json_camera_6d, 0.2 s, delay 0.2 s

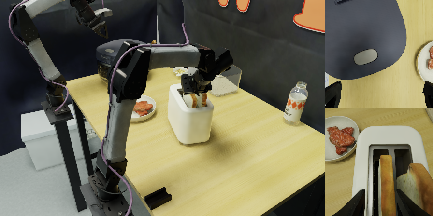R 102 -71 1008, -19 20 96, 97 -10 21, 33. L -288 -356 1279, 42 59 69, 54 45 -72, 90. Camera 697, 0 -84 -54
{"right": {"position": [0.102, -0.071, 1.008], "rotation": [-0.141, -0.974, 0.178, 0.972, -0.102, 0.213], "gripper": 0.033}, "left": {"position": [-0.288, -0.356, 1.279], "rotation": [0.730, -0.670, 0.130, 0.537, 0.446, -0.716], "gripper": 0.090}}

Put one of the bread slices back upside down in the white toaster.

{"right": {"position": [0.106, -0.057, 1.020], "rotation": [-0.159, -0.975, 0.155, 0.972, -0.126, 0.199], "gripper": 0.032}, "left": {"position": [-0.288, -0.356, 1.279], "rotation": [0.730, -0.671, 0.130, 0.537, 0.446, -0.716], "gripper": 0.090}}
